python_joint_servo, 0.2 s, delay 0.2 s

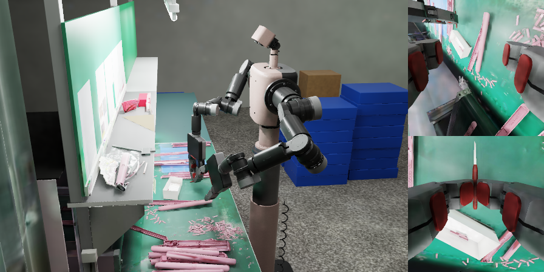R joints -58 121 -151 55 14 -97 46, 366 -94 56, 0 0 -100, -32 95 0, 9. L joints -80 -14 121 -105 52 -39 5, 356 239 201, 20 -75 -64, -16 62 -77, 106. Camera 533 1834 1027, -10 -93 -34, -99 11 0
right.servo_j([-1.009, 2.119, -2.627, 0.967, 0.244, -1.690, 0.795])
right.gripper.move(0.009)
left.servo_j([-1.401, -0.246, 2.113, -1.827, 0.908, -0.684, 0.086])
left.gripper.move(0.106)

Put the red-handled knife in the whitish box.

right.servo_j([-0.962, 2.110, -2.635, 0.960, 0.272, -1.685, 0.669])
